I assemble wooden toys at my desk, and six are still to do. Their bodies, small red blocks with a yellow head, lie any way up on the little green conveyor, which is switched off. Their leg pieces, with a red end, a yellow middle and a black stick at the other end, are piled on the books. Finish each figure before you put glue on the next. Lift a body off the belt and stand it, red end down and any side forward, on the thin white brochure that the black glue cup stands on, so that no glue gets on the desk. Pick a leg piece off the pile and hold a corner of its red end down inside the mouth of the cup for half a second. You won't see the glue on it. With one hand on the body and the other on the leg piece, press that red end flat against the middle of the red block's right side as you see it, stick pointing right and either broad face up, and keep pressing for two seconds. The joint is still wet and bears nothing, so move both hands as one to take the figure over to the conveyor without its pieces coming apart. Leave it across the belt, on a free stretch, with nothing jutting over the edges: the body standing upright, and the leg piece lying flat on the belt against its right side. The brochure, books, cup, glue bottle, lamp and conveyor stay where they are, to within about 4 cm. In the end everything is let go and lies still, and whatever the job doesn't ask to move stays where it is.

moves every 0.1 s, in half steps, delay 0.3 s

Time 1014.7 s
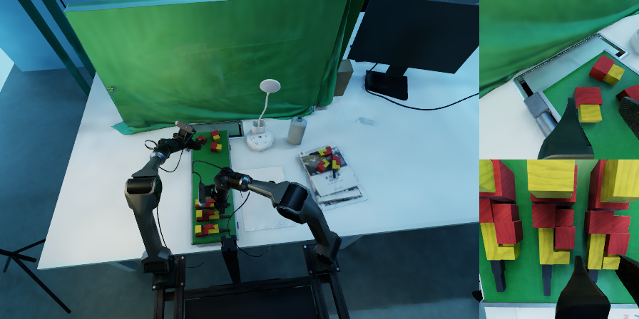C558 R474749352484599498491500600043 L448737431542561567585500447055

R544446556496522509500 L507522514
R568466588492534515500 L506510510
R596480613491544519518 L504506507
R611486623491550520518 L505506505
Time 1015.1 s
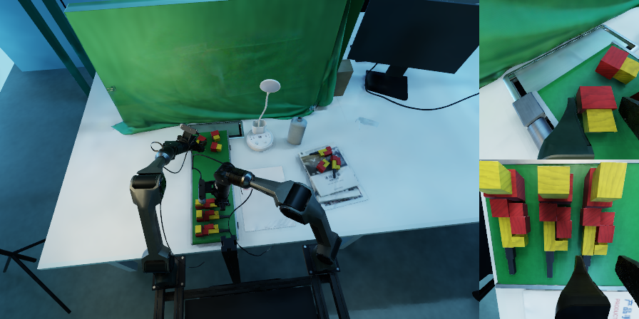C558 R476741353484599497492501600043 L450745434542561567585499447055

R619484621494554525509 L505506505500502500492
R627482616498556526500 L505506505500502500492
R633480606502556527500 L505506503
R639480599504558526500 L504504501
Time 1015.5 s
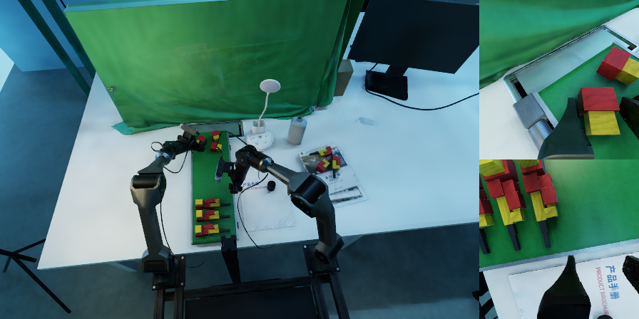C558 R492738370476597495516509598060 L450745434542561567585500447054

R648480588507560524500 L502502500500500502460
R653480582509560525500 L500500500500500500460
R658480568511562523500 L500500500500500500464
R662478561514562520500 L500500500500500500464
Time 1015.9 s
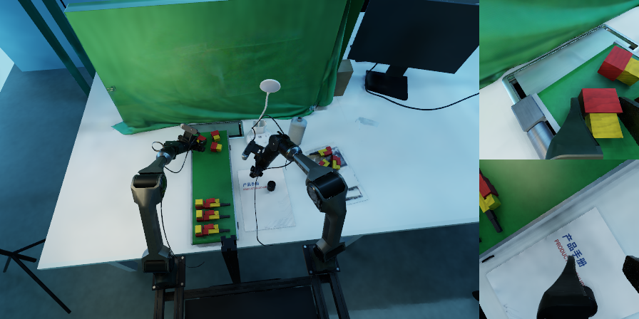C558 R515737387463593503545515588060 L451746435542561567585500447043

R668478546514564518500 L498500500500500500464
R672480537517564516500
R674482521517566514500 L500472500
R676482511518566512500 L500444498499498498490
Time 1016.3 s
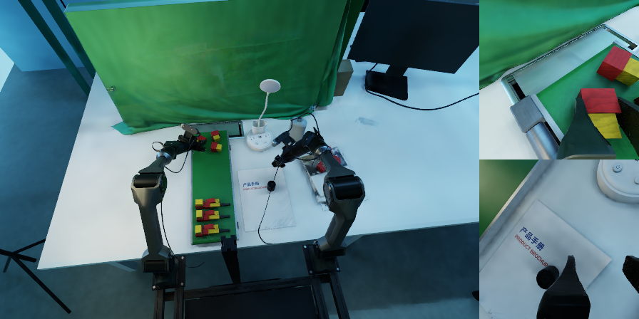C558 R542735397457588520571519568060 L451746435542561567585500447038

R676482494519568509500 L525426491487488478490
R676482484517568506500 L551414483474480461490
R672486469518568504500 L591432464452466435490
R668486458516568502500 L615454449433456420490
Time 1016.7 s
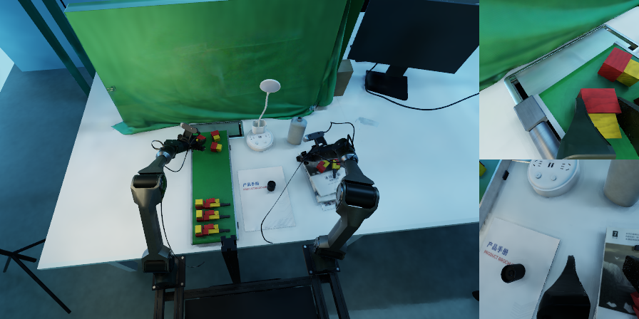C558 R574733399462582544591523535060 L450742435541562567586498449038

R635490458514554501500 L626474435417448415490
R603490463511542498500 L624484429409444417490
R558492479509524498500 L615492420403440424490
R529492490505514497500 L608496417397438430490
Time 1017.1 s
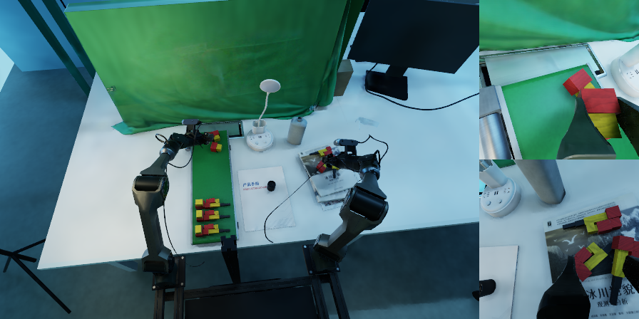C558 R597732394477578559597524506060 L464735431549563560587459472038

R513492497503506497500 L600504409395434440490
R509492498503506497500 L595510403391434447490
R509494498502506499500 L586518397388430459490
R509494498 L577528391385430466490
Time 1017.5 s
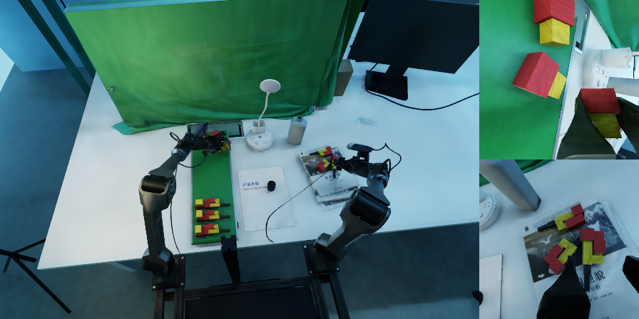C558 R606732391484576563597524494060 L483735419559569542561428533038

R508496500 L566536388388430480490
R506498499 L555542390392432487490
L537556414419450495490
L521570439442466501490
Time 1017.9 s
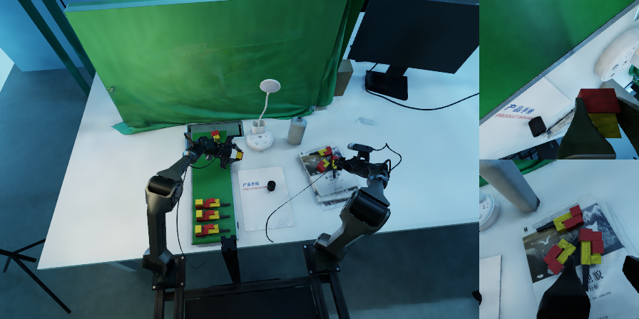C558 R607731391486576564597524494060 L498738404563574523520455587038

L506570465469484503490
L499562479483492502490
L499542487492498500490
L499530494
